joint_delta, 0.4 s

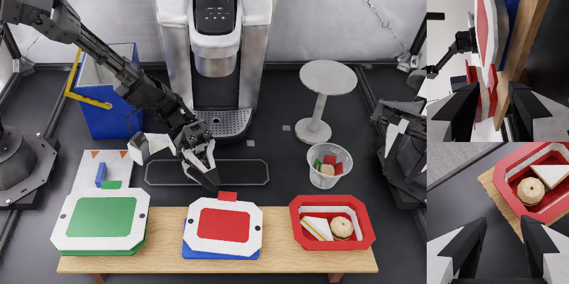R joints 14 -53 60 37 51 -56, -143 -288 211, -60 40 -69, 56 83 -1, 29. L joints 12 29 25 -96 71 -126, -91 1 116, -86 -47 -20, 18 8 -98, 25. Camera -497 0 668, 68 1 -74, 0 -100 -1

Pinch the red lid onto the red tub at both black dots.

R500500500500500500501 L475519467491482478499
